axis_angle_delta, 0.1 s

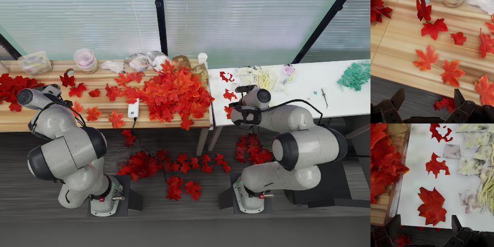R 469 -383 169, 37 5 -93, 13 -99 0, 88. L 420 658 248, 37 10 -93, 26 -97 0, 87. Camera -175 -14 1323, 41 -3 -91, -2 -100 2

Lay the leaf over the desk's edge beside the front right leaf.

right position: 0.0 0.0 0.0; rotation: -0.62 0.01 0.78 0.1; gripper: 8.8
left position: 0.0 0.0 0.0; rotation: -0.18 -0.59 -0.79 0.1; gripper: 8.8
